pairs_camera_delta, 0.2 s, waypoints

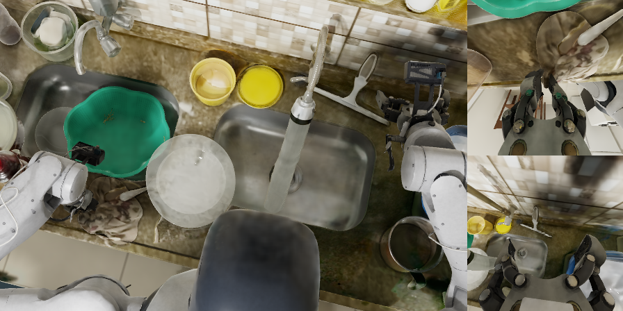R 354 -123 1171, 5 -61 79, 100 7 -1, 121. L -350 118 1367, -3 31 95, 94 33 -8, 9. Camera 1407, 0 -25 -97

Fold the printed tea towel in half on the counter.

L: position x=+9 y=-3 z=-14 grip=-9
